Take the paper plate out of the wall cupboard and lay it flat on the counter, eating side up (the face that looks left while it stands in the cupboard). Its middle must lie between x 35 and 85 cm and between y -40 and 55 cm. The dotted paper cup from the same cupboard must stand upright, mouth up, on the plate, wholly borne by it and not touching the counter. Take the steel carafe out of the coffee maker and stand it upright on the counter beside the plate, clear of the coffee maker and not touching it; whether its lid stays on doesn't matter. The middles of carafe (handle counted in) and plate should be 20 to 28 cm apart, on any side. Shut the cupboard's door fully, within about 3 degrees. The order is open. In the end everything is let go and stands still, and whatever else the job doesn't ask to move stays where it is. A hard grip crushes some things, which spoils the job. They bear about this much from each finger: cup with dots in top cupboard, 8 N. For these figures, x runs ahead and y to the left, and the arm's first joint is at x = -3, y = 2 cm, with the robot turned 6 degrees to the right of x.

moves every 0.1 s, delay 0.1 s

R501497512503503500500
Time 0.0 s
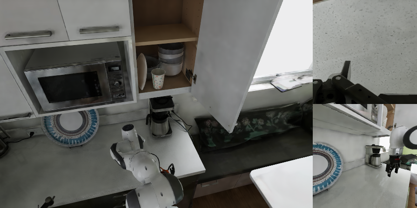C540 R461787432506600498400506504087e495679327

R502495523507505501500
R505489546514510501500
R509485565519515500500
R513482581524518498460
R513480590526519497460
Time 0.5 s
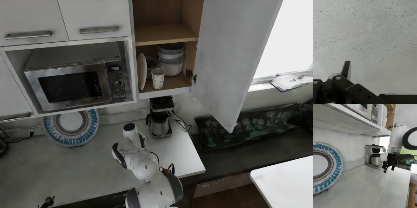C540 R461784442504599510401503512087e495679328

R511481594529517495460
R510483595531515494461
R509486589530511494471
R509488583529507495481
R509489575527503496491
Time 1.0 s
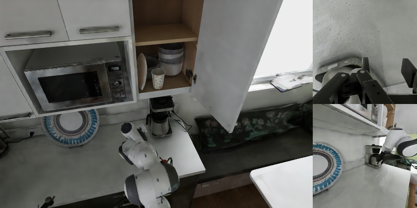C540 R468776477518586549406501533039e492679342

R510489570525501496500
R509490564524500497500
R508490562523499498500
R505491553520498499500
R504492545516497500500
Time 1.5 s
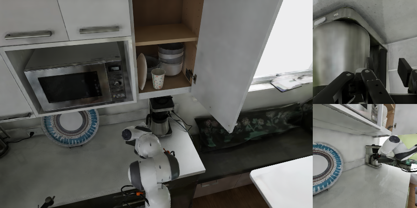C540 R474773499524564573406497533034e494682356

R502494532510498501500
R501495520506499501500
R499496512503499501500
R499496508
R499496506
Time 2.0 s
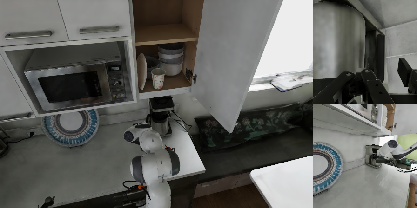C540 R475772507523556579405494532034e496684363

R500497506
R500498505
R500500504
R500501502
hold
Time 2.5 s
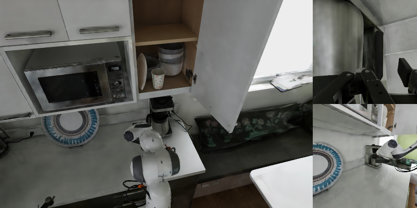C540 R474771509522555580405493531034e496684364

hold
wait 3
R503503509
R505506520500498500500
R506511530
R507515537500497500500
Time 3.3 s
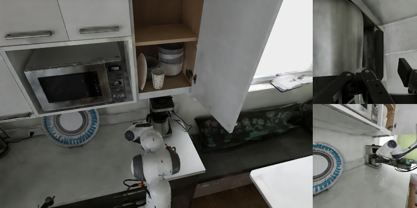C540 R475772511522555581405493530034e496685366

R506516539
R505515538
R503513534
R502510531
R502509527
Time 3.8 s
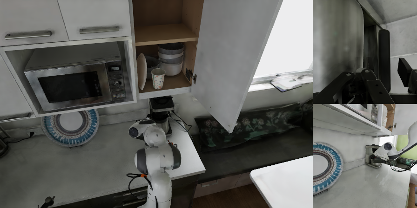C540 R479777523521555581405492530034e499691376

R503508526
R501505519499498499466
R500503512499498499466
R499501507499498499469
R500501503499499498479
